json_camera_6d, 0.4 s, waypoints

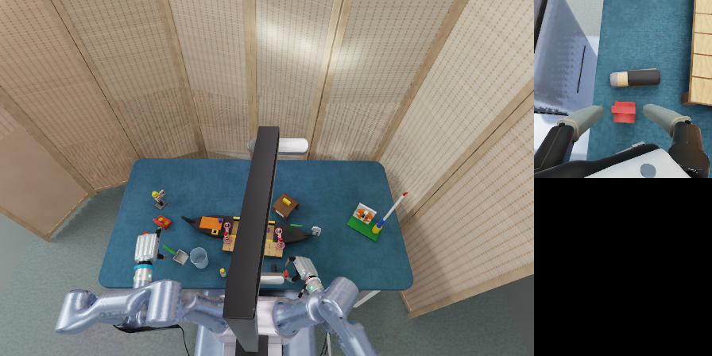R 86 401 1257, -62 49 61, -5 -80 59, 40, tips 3 69 132, 5 130 140, -7 87 84, -25 86 81, -44 91 80. L -420 264 1207, 26 9 96, -18 -97 14, 98, tips -2 38 136, -2 153 144, 11 83 87, 29 83 82, 48 89 80. Camera 1333, 2 -55 -83
{"right": {"position": [0.086, 0.401, 1.257], "rotation": [-0.780, -0.338, -0.527, -0.053, -0.803, 0.594], "gripper": 0.040, "thumb": [0.003, 0.069, 0.132], "index": [0.005, 0.130, 0.140], "middle": [-0.007, 0.087, 0.084], "ring": [-0.025, 0.086, 0.081], "little": [-0.044, 0.091, 0.080]}, "left": {"position": [-0.420, 0.264, 1.207], "rotation": [-0.949, 0.208, 0.237, -0.179, -0.974, 0.139], "gripper": 0.098, "thumb": [-0.002, 0.038, 0.136], "index": [-0.002, 0.153, 0.144], "middle": [0.011, 0.083, 0.087], "ring": [0.029, 0.083, 0.082], "little": [0.048, 0.089, 0.080]}}

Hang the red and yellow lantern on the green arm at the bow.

{"right": {"position": [0.081, 0.408, 1.268], "rotation": [-0.786, -0.328, -0.524, -0.058, -0.805, 0.591], "gripper": 0.046, "thumb": [0.003, 0.069, 0.132], "index": [0.005, 0.130, 0.140], "middle": [-0.007, 0.087, 0.084], "ring": [-0.025, 0.086, 0.081], "little": [-0.044, 0.091, 0.080]}, "left": {"position": [-0.420, 0.264, 1.207], "rotation": [-0.949, 0.208, 0.237, -0.179, -0.974, 0.139], "gripper": 0.098, "thumb": [-0.001, 0.038, 0.136], "index": [-0.002, 0.153, 0.144], "middle": [0.011, 0.083, 0.087], "ring": [0.029, 0.083, 0.082], "little": [0.048, 0.089, 0.080]}}
